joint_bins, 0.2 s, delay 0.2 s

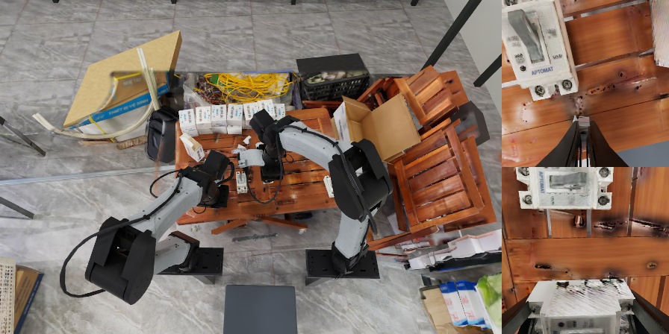R joints 36 106 75 -53 -7 -61, 277 -2 61, 1 15 -99, 99 13 3, 68. L joints -24 66 32 -45 -2 -19, 183 157 40, 19 -4 -98, -8 -100 3, 8. Camera -136 36 883, 46 1 -89, 2 -100 0

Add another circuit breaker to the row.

128 130 125 132 128 127 162 128 128 129 127 128 128 5
